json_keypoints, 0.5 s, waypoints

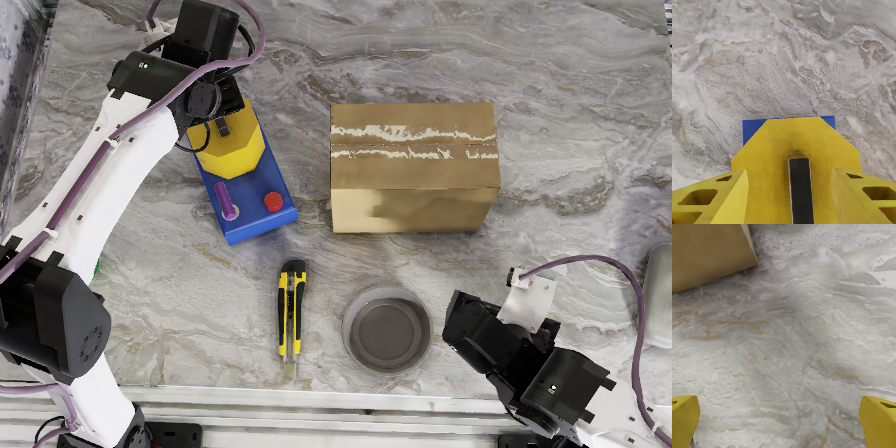R 194 -198 77, 64 -4 -77, -24 -96 -15, 82. L 454 212 189, 51 17 -84, 37 -93 4, 41. Camera -3 -5 935, 35 3 -94, 4 -100 -2
{"right": {"points": [117.4, -192.9, 168.6, 206.4, -148.6, 84.2, 182.4, -246.8, 69.2]}, "left": {"points": [392.9, 191.7, 290.6, 465.7, 183.6, 190.8, 442.9, 239.9, 188.2]}}

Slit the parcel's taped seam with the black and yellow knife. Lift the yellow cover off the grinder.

{"right": {"points": [87.5, -129.5, 174.9, 177.4, -111.3, 83.8, 131.5, -195.0, 72.5]}, "left": {"points": [396.4, 175.7, 291.6, 461.4, 171.9, 186.3, 436.3, 227.4, 186.4]}}
